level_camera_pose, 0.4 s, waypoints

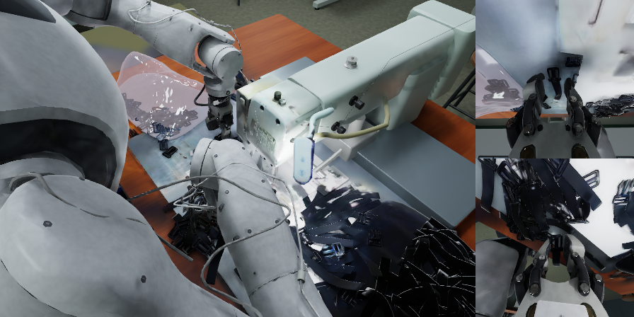R -24 654 369, -3 99 13, 96 6 -26, 25. L -49 690 712, -1 100 -1, 58 0 -82, 36. Camera 720, 0 75 66, 100 0 0
R494663342497599513596506474025 L488672428499600499558500418036

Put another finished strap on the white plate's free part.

R501663333515598510596483523000 L482663415510598484588484455036
